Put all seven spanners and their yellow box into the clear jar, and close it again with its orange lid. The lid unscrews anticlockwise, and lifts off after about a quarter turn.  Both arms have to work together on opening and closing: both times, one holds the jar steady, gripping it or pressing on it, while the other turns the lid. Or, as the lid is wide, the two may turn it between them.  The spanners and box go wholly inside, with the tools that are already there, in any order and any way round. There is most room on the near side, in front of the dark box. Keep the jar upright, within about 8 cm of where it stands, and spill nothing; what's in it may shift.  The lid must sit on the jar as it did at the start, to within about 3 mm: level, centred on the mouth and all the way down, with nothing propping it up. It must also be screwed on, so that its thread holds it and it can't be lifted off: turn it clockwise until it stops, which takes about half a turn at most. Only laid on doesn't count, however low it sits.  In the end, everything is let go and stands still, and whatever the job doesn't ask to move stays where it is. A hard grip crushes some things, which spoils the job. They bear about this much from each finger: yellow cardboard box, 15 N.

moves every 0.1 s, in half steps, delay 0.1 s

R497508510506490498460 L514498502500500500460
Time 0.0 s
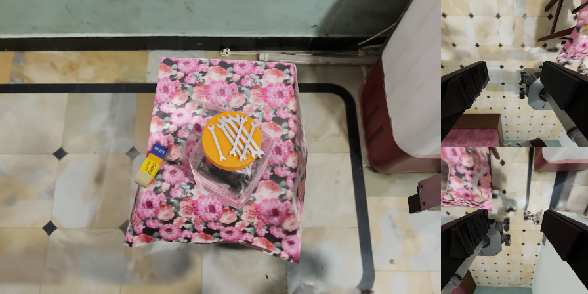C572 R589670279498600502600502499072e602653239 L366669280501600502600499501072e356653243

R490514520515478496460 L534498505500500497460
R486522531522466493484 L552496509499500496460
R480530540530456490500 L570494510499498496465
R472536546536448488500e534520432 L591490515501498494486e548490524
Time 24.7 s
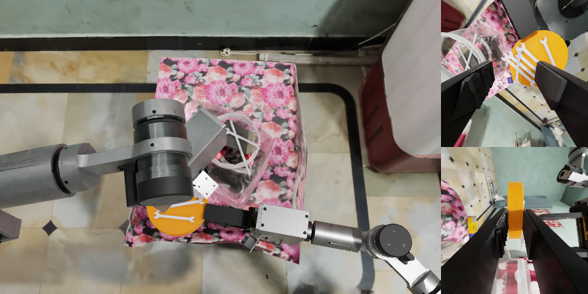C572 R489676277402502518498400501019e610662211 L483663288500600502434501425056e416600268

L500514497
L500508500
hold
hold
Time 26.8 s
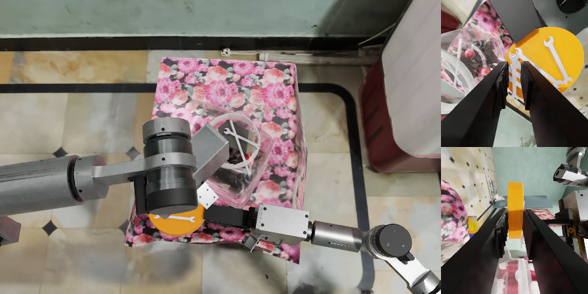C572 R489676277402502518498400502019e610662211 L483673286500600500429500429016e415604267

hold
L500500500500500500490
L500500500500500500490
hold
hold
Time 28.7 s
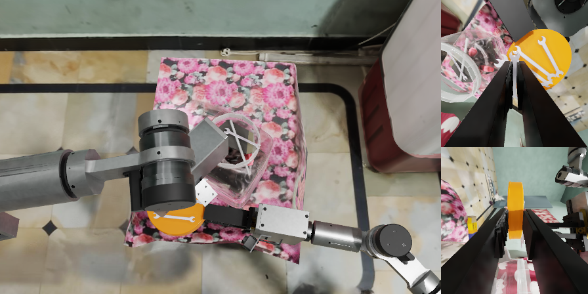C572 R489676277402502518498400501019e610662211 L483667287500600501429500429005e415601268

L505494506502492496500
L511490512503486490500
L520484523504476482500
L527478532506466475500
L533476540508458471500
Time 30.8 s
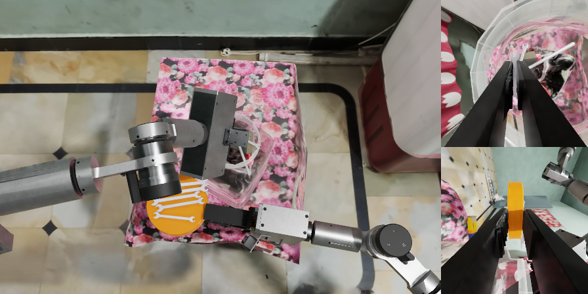C572 R489676277402502518498400501019e610662211 L504680316538588529476540411005e409615267

L504516505505528516500
L502512503503520510500
L503506500502512506500
hold
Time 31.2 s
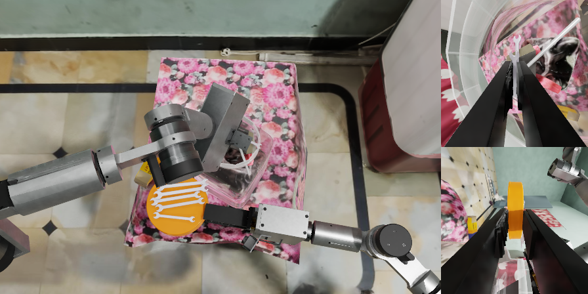C572 R489676277402502518498400501019e610662211 L505684317533591525456538419005e417612264

hold
hold
hold
L500500500500500500507
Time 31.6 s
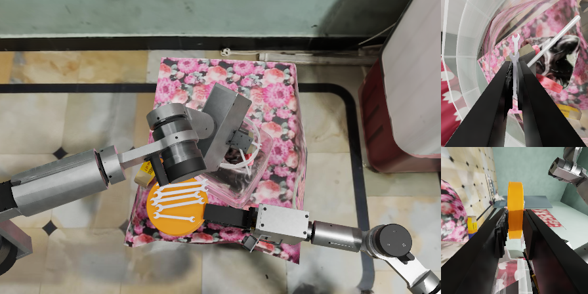C572 R489676277402502518498400501019e610662211 L505684317533591524454538420005e418612263

L500500500500500500507
hold
hold
hold
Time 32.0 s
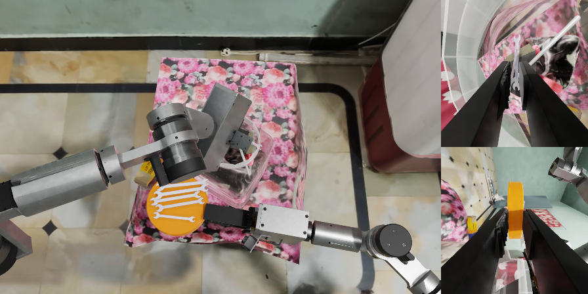C572 R489676277402502518498400501019e610662211 L505684317533591525454538420011e418612263

hold
L499492498
L499486496
L498474494
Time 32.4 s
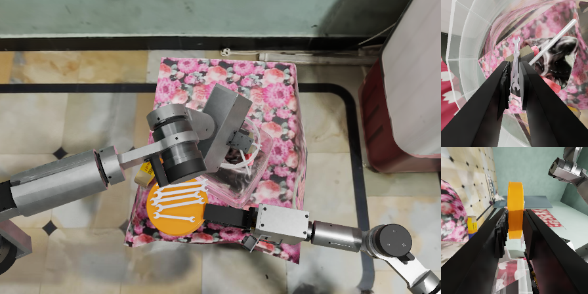C572 R489676277402502518498400501019e610662211 L505683316533591524454538420011e418611264

L496462491
L496448491
L496438491
L489432486498496501500
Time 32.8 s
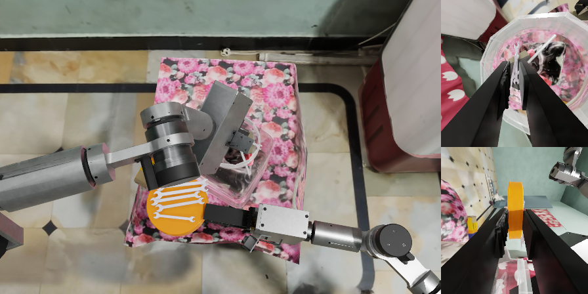C572 R489676277402502518498400501019e610662211 L504675314533591524453538420011e415608266

L484432482496492501500
L470446467489480506540
L458464454486468511540
L449482445481460514519
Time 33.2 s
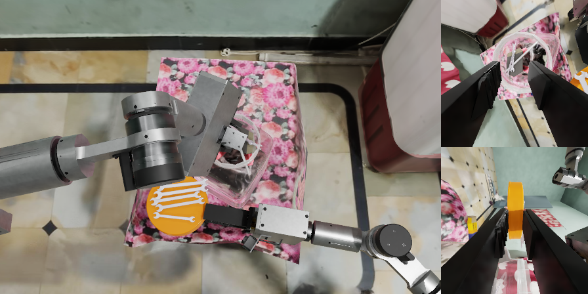C572 R489676277402502518498400501019e610662211 L498662308526594522463531413044e412602269

L442496436475452516500
L441500434475450516500
L441500434475452516500
L452508446480462513500
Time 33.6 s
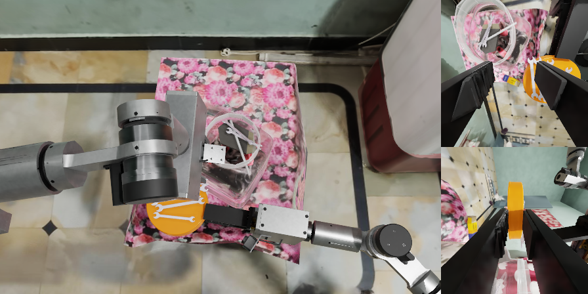C572 R489676277402502518498400501019e610662211 L486661297510599513491514401055e412601270

L463514458483470510500
L478520474490480507500
L490526487495492504500
L496522495
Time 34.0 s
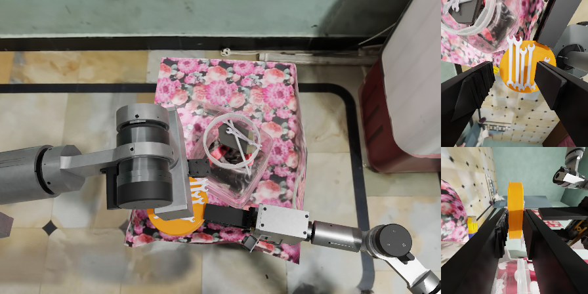C572 R489676277402502518498400501019e610662211 L478664287500600501515501401055e411603270

L499514498
L499506498
hold
hold
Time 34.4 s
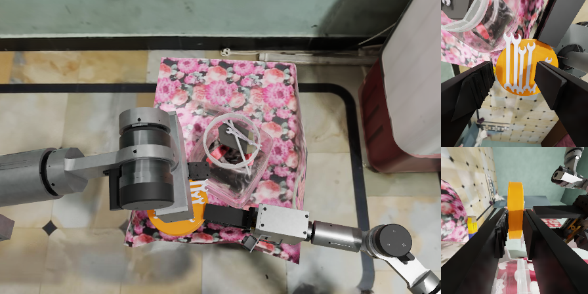C572 R489676277402502518498400501019e610662211 L478667286500600500515500401055e411604269

hold
L500504500500500500461
L500506500500500500461
L500510500500500500486
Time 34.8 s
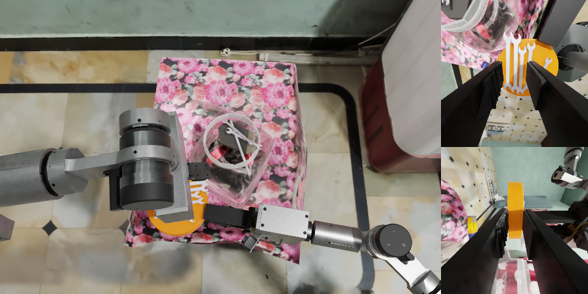C572 R489676277402502518498400501019e610662211 L478667286500600500515500401031e411605269

L502514499
L500516500
L500516500500502500500
L500516497
